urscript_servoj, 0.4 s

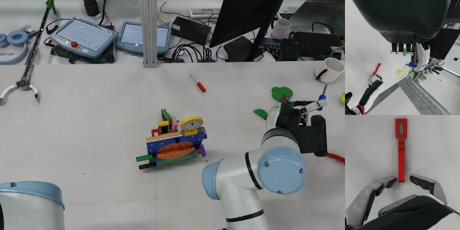R joints 36 -124 101 -31 50 -235, 442 -738 23, 10 15 -98, 84 -55 0, 28, tips 25 108 203, 30 148 205, 11 102 144, -14 105 142, -31 108 141. L joints -13 -174 -51 -130 295 -206, 530 -478 301, 28 -94 19, 51 -2 -86, 14, tips -28 104 208, -30 133 209, -15 98 148, 10 103 143, 26 109 141. Camera 189 -13 804, 52 -6 -85, -5 -100 4
servoj([0.6328, -2.1642, 1.7697, -0.5360, 0.8743, -4.0982]) # right
rq_move(180) # right
set_thumb([0.025, 0.108, 0.203]) # right
set_index([0.030, 0.148, 0.205]) # right
set_middle([0.011, 0.102, 0.144]) # right
set_ring([-0.014, 0.105, 0.142]) # right
set_little([-0.031, 0.108, 0.141]) # right
servoj([-0.2289, -3.0307, -0.8848, -2.2603, 5.1555, -3.5977]) # left
rq_move(218) # left
set_thumb([-0.028, 0.104, 0.208]) # left
set_index([-0.030, 0.133, 0.209]) # left
set_middle([-0.015, 0.098, 0.148]) # left
set_ring([0.010, 0.103, 0.143]) # left
set_little([0.026, 0.109, 0.141]) # left

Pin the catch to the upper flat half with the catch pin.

servoj([0.6178, -2.1454, 1.7478, -0.5425, 0.8653, -4.0823]) # right
rq_move(183) # right
set_thumb([0.025, 0.109, 0.203]) # right
set_index([0.029, 0.148, 0.205]) # right
rq_move(255) # left
set_thumb([-0.028, 0.103, 0.208]) # left
set_little([0.026, 0.109, 0.140]) # left
